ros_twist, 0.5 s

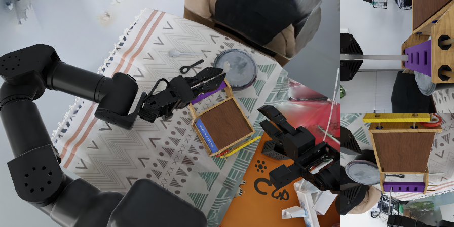R 452 -152 239, 40 65 -65, 34 55 76, 56. L 485 28 284, 82 -52 -23, 53 85 0, 9. Camera 164 18 1035, 19 11 -98, 49 -87 0

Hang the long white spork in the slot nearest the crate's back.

right_twist: {linear: {x: 0.000, y: 0.000, z: 0.000}, angular: {x: 0.00, y: 0.00, z: 0.00}}
right_gripper: {position: 0.057}
left_twist: {linear: {x: 0.001, y: 0.001, z: -0.046}, angular: {x: 0.00, y: 0.00, z: 0.00}}
left_gripper: {position: 0.000}
